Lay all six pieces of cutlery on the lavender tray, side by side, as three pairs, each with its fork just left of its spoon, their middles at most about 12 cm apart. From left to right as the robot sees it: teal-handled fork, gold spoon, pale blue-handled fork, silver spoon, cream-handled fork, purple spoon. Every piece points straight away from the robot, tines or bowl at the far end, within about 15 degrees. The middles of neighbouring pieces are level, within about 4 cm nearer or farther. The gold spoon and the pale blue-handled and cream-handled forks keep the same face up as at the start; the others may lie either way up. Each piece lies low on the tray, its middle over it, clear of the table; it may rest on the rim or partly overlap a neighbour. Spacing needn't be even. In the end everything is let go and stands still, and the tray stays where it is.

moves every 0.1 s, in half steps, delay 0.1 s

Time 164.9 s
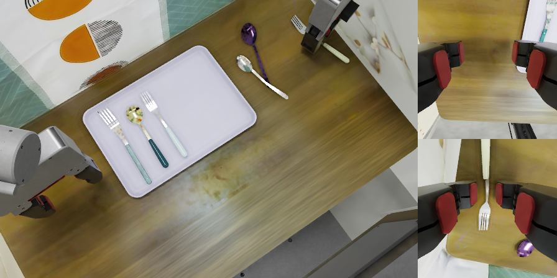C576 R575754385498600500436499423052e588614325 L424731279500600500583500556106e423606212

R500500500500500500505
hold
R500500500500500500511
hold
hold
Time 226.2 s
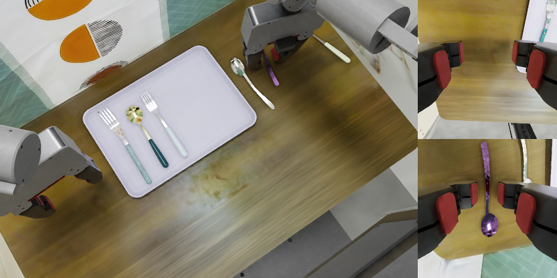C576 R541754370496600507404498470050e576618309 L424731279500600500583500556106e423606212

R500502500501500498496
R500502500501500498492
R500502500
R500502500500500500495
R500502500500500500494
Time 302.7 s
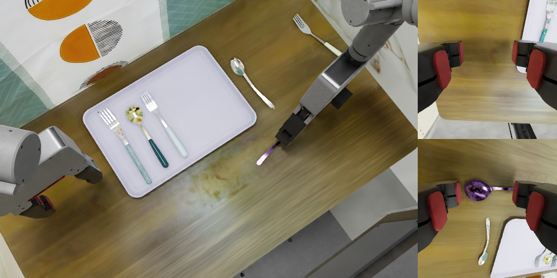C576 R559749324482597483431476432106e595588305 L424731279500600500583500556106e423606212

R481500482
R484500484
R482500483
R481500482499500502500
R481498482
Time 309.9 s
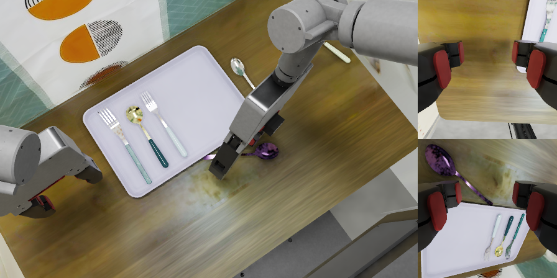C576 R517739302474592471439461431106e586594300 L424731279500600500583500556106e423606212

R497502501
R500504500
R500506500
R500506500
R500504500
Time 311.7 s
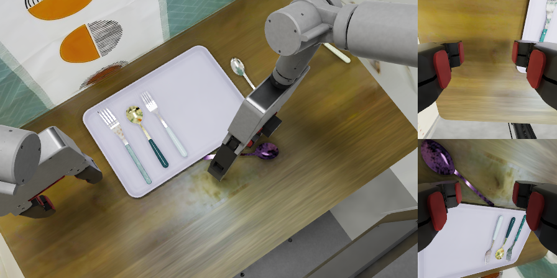C576 R517743302474592471440461431106e585597302 L424731279500600500583500556106e423606212

R500514500
R500512500
R500508500
R500506500
R499502497
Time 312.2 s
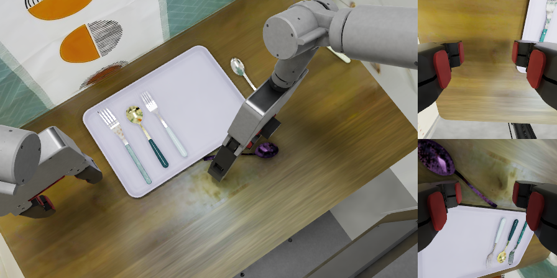C576 R517746302474592471439461431106e584598303 L424731279500600500583500556106e423606212

R499500494
R496500488
R494498484499500502500
R494498477
R493498471496500502500
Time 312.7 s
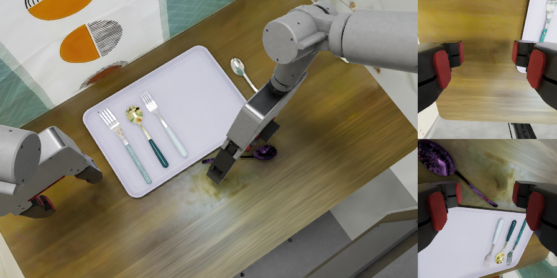C576 R516746300473592471440460431106e584598302 L424731279500600500583500556106e423606212

R495500479
R495500482
R494498477499500502500
R493498478
R494498477496500502500
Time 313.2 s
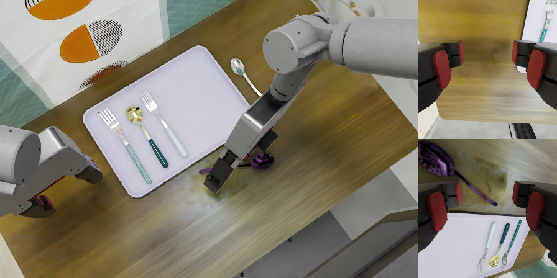C576 R514746294472591469441458431106e584597301 L424731279500600500583500556106e423606212

R494498474e504496508
R494500477
R494498477498500503500
R492498476
R495498479496500502500
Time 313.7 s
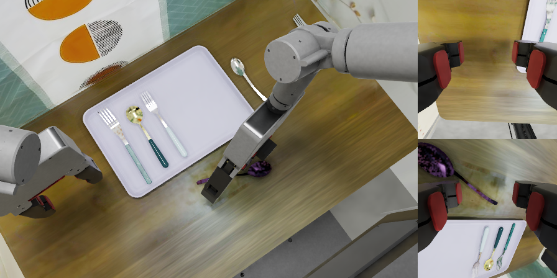C576 R512746289470589467441455432106e584596301 L424731279500600500583500556106e423606212

R494498477
R495500472496500502500
R496498478
R500500500500500500500
R500500500500500500500
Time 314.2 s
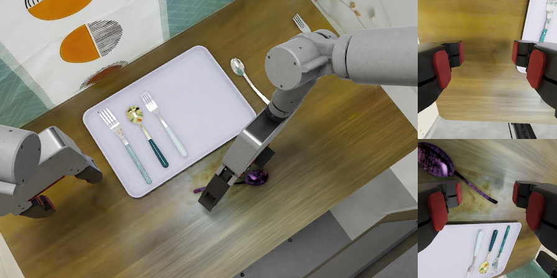C576 R511745284468588465442453434106e584596300 L424731279500600500583500556106e423606212

R502500494
R499500494
hold
hold
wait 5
R498506499
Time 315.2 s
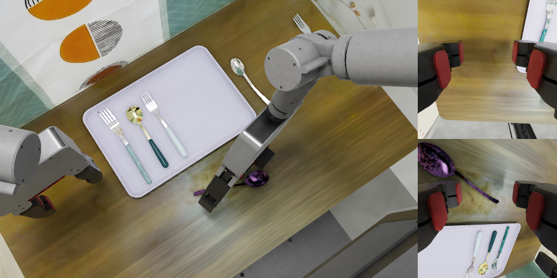C576 R511745284469588465442453433106e584596300 L424731279500600500583500556106e423606212

R498508499
R499504497
hold
hold
R500500500
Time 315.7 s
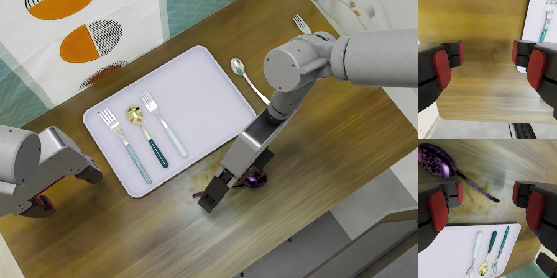C576 R511746283468588465442453434106e584596300 L424731279500600500583500556106e423606212

hold
R502500501
hold
hold
R501500498
hold
R500500500
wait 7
R498488503
R495476507
R498460506
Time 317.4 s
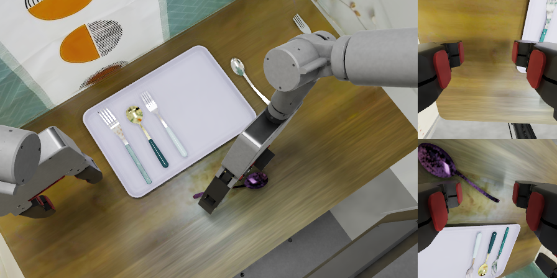C576 R511745283469588465442453434106e584596300 L424731279500600500583500556106e423606212

R497448505
R513466521501506498500
R529488539503514495500
R553498565506526492500
R566498584508532488500
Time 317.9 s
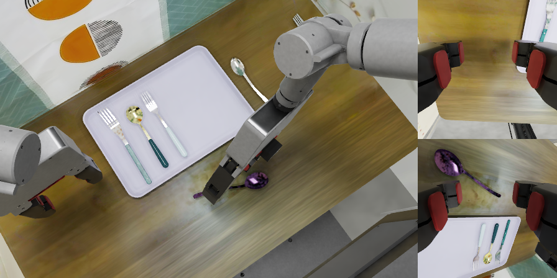C576 R515737289469590468436456437106e589590297 L424731279500600500583500556106e423606212

R571496594508534488500
R572494593508534488500e529474496
R572496590506534487500
R572496593506534487500
R572496590508534488500
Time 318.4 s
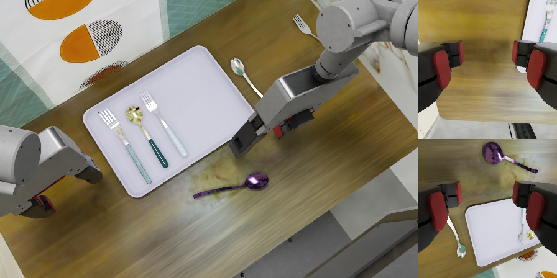C576 R534737313472595484415468459106e596584295 L424731279500600500583500556106e423606212

R573496591508534488500
R571498587508534488500
R570498586505534489500
R566504591505538489500
R564512597505544486500
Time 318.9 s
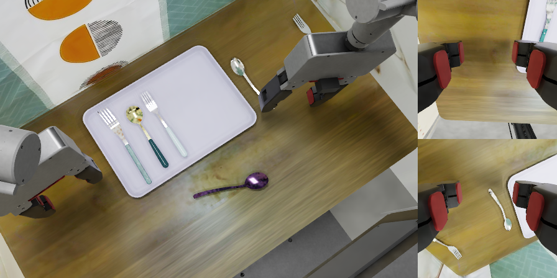C576 R553736337479598498403479487106e597583294 L424731279500600500583500556106e423606212

R563516599505546486500
R563516599505546486500
R564516597505548486500
R566516598505548486500
R566518598505548486500
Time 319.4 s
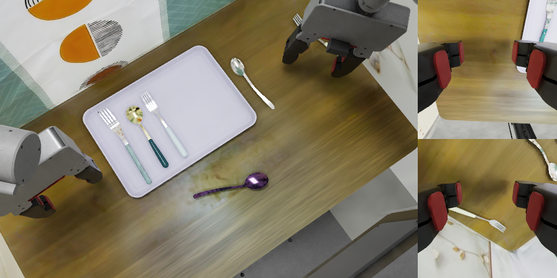C576 R569739364493599508405491529106e591591301 L424731279500600500583500556106e423606212

R564518597505546486500
R556514584503540488500
R551514571502536489500
R537510549500526493500
R526508532501516496500
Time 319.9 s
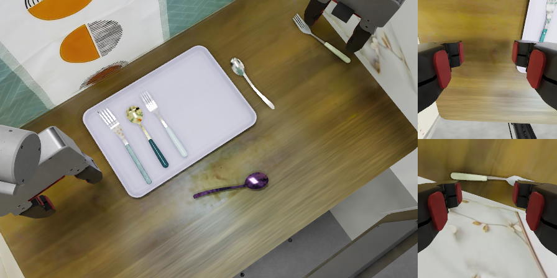C576 R584743386507599512421498562106e587603313 L424731279500600500583500556106e423606212

R513504516499508497500e490524508
R503502502e489516498
hold
hold
hold
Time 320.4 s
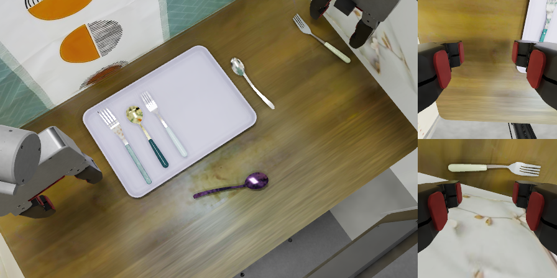C576 R586744389509599511425500566106e586607316 L424731279500600500583500556106e423606212

hold
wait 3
L514502500500508500500
L528504502502518501500
L554510503503536499500
L572512505503548499500
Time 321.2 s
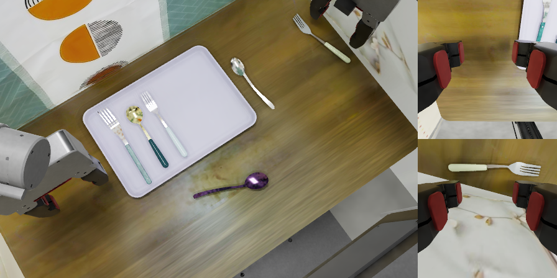C576 R586744389509599511425500566106e586607316 L429732279500600501588500548106e424606212

L581512505503554499500
L584514504504558498500
L587514504504558498500e529482515
L587514504503558499500e540476520
L589514505503558499500
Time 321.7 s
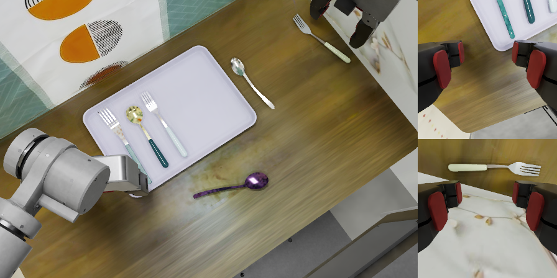C576 R586744389509599511425500566106e586607316 L450735280502600503600498498106e428604215

L589516505504558498500
L587516504504556498500e540486523
L585516503503556499500e552480526
L586514505503558499500
L587514504504558498500
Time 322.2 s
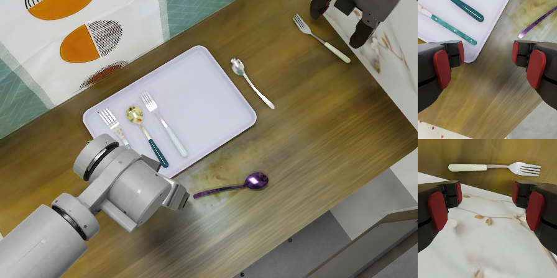C576 R586744389509599511425500566106e586607316 L473739282505600504585498448106e438601221

L585514503504556498500e548496525
L587516504504558498500e559494528
L587516504503558499500
L584516501503556499500
L577514501503550499500
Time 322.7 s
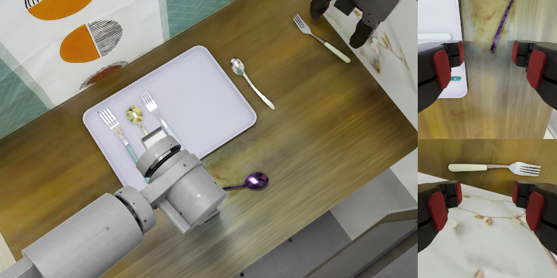C576 R586744389509599511425500566106e586607316 L496743282508600503546499411106e449603228

L565512501503544499500e551504521
L548508501501530498500e545494512
L533506501500520500500
L514504500500510500500
hold
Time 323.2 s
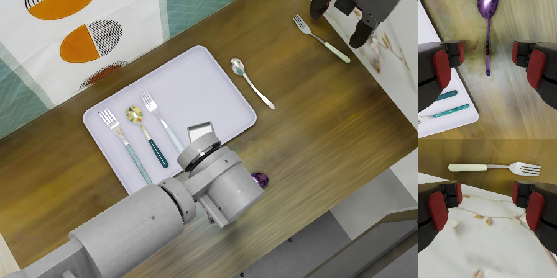C576 R586744389509599511425500566106e586607316 L509746283510600502518500402106e458605233

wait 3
L500502500
L499508502
L499510502
L502510501e514494500
L500510500e517492500
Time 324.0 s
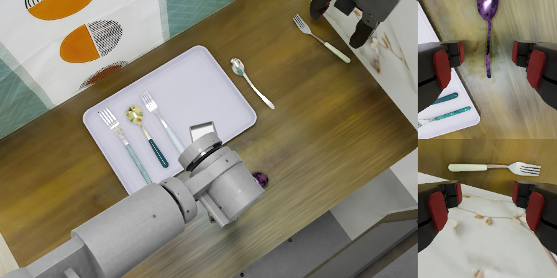C576 R586744389509599511425500566106e586607316 L510747283510599502517500401106e458606234

L500508500
L501508503
L500510500
L500510500
L501508503
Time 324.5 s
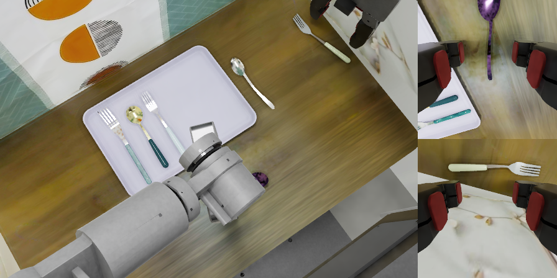C576 R586744389509599511425500566106e586607316 L510749284510599502517500401106e460605234

L500508500
L500508500
L501508503
L500508500
L500508500
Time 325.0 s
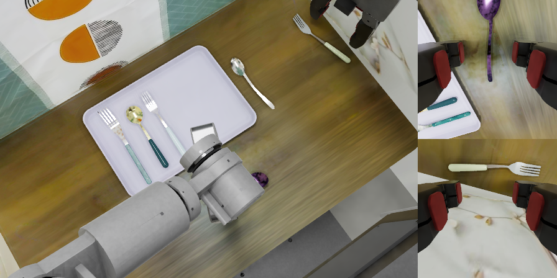C576 R586744389509599511425500566106e586607316 L510751284510599502517500401106e461606235

L502508501
L500506500
L500504500
L499504502
L500504500
